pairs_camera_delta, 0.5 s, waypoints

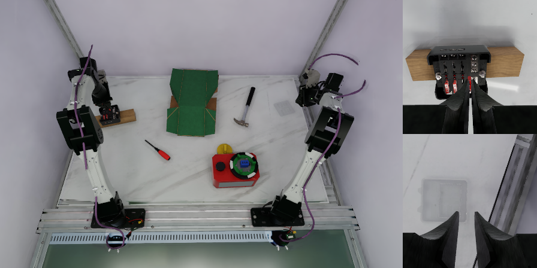R 476 -168 1127, -25 -31 92, 95 -28 17, 22. L -427 -129 1071, -4 19 98, 97 -24 9, 4. Camera 960, 0 -51 -86

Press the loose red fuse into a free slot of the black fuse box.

R: position x=-1 y=+6 z=+15 rotation rx=-0.8 ry=-0.4 rz=+0.8 grip=-1 | L: position x=-10 y=-7 z=+3 rotation rx=+1.7 ry=-1.7 rz=+0.3 grip=-4
